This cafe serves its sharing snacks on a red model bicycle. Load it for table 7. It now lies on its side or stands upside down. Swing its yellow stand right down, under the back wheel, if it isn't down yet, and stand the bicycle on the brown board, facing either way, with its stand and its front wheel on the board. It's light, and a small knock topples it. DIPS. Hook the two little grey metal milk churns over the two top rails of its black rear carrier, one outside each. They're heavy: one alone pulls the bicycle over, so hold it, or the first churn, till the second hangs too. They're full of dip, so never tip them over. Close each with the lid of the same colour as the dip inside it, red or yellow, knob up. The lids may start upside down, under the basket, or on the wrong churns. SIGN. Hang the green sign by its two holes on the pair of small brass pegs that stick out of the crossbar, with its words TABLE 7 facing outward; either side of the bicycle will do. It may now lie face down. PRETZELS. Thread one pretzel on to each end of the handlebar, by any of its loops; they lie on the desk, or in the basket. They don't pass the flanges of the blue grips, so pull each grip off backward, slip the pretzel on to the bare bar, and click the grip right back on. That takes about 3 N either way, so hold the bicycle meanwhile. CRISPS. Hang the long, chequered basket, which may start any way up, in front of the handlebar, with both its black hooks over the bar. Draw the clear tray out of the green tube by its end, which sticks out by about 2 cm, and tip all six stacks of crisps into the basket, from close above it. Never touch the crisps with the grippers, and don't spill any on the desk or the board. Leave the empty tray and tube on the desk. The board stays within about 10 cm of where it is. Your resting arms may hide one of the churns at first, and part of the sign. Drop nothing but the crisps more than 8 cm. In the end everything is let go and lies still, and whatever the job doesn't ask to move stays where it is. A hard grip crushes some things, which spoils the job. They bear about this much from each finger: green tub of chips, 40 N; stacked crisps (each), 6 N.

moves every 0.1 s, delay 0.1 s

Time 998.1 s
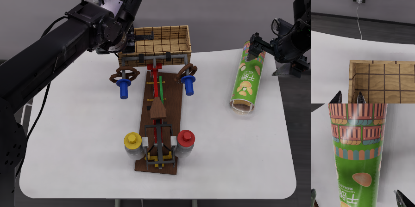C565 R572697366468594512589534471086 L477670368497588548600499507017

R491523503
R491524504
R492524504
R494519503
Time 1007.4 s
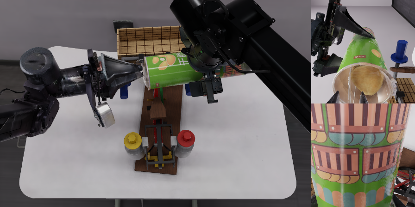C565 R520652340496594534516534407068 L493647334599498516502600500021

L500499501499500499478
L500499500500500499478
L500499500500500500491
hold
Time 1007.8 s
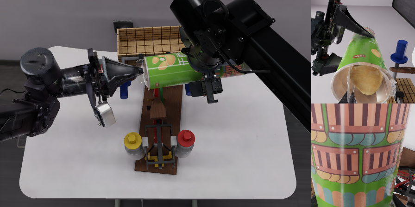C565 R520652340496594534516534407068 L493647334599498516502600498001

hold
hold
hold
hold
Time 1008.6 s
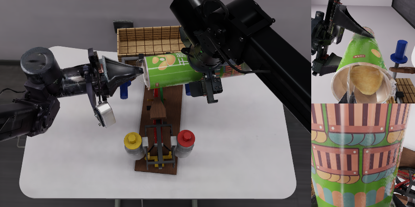C565 R520652340496594534516534407068 L493647334599498516502600498001

R519500503 L488500498
R523500504 L484500497
R524500504 L482500497
R524501504 L482500497
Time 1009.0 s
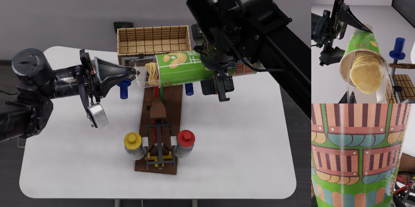C565 R527651341496594534515534407068 L489647334599498517502600499001

R523501504 L482501496
R523501504 L482500496
R523501503 L482500496
R523501503 L483500496
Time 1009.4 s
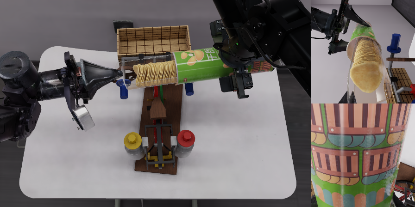C565 R535651342496594534515535407068 L482647333598498517502600499001

R522501504 L483500496
R522501504 L483500496
R522501504 L483500496
R522501503 L484500495
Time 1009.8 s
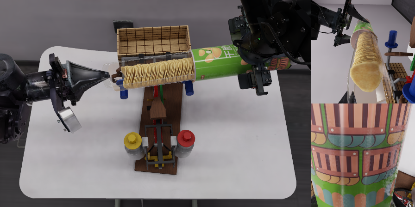C565 R544651344496594534514535407068 L475647332598498518502600499001

R516502502 L489500496
R511503501 L493499496
R504503500 L497499498
R501502500 L498499498
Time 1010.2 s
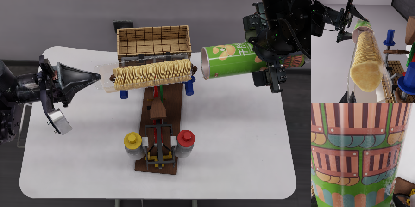C565 R551651345496594535514535407068 L472647331598498517502600498001

L499499499
R500502499
R500502499
R500502500
R500502500
R500502499
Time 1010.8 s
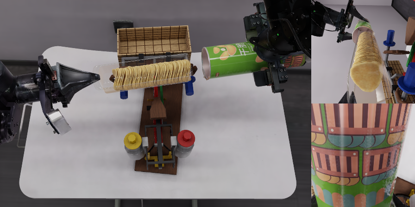C565 R551651345496594535515535408068 L471647331599498517502600499001

R500502499
R500503499
R500502500
R500502500
R500502500
R500502500
R500502499
R500502500
R500502500
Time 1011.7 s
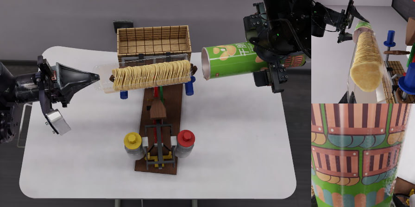C565 R551651345496594535515535408068 L471647331599498516502600499001

R500502500
R499502500
R499502499
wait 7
R508501502 L500500506
R515501503 L501500513
R518519511500488499490 L502500523500501500500
R516537518501476499490 L502501530
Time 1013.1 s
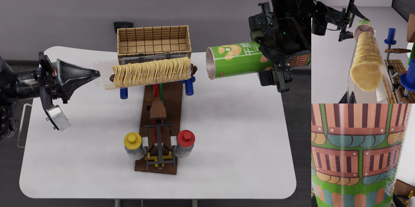C565 R554652345495594534517534408068 L472647334599498515502600500001

R513552526502465500490 L502502533500502500500
R511556530502460500490 L502501533
R510557531503457500490 L502501533499502500500
R510558530503457500490 L502502533498502500500
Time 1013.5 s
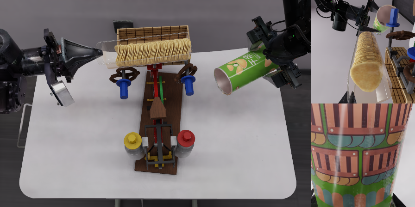C565 R561674354481594527552533421068 L472647347599497514502600501001

R508550528504460501490 L502506526490502500500
R507545525504463501490 L502509519482502499500
R505535520503470501490 L501511508478501498500
R504529514502475501490 L501511501476501498500
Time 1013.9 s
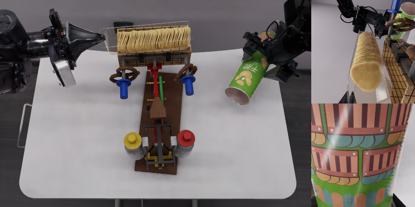C565 R566695364470594517581535454068 L473650357599498512503599487001

R501517507501483501490 L500506498482501498500
R500510504501489501490 L500504498488500499500
R499503502500495501490 L500502498494500499500
R498500500
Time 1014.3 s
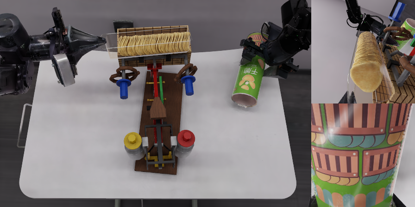C565 R567702367467594512589535471068 L473652357599498512505594467001

R498499498
R498498499
R498498499
R498498499
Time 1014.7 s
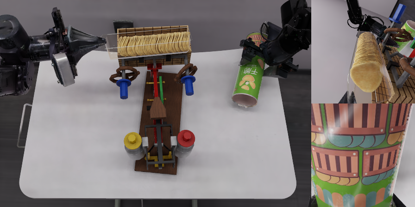C565 R567702367467594512589535472068 L473652356599498512506594466001

R498498499
R498498499
R498498499
R498498499
R498498499
R498498500
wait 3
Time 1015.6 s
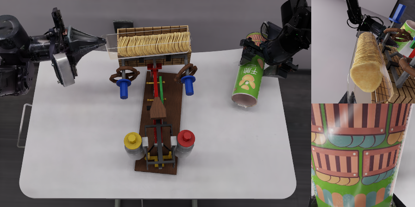C565 R567702367466593512589536472068 L473652356599498512506594466001

hold
R500503500 L501501501494500500500
R500505500 L501502501489500499500
R500509500 L500502501483500499500
R500512500 L500501501479500498500
R500513500 L500502500474500498500
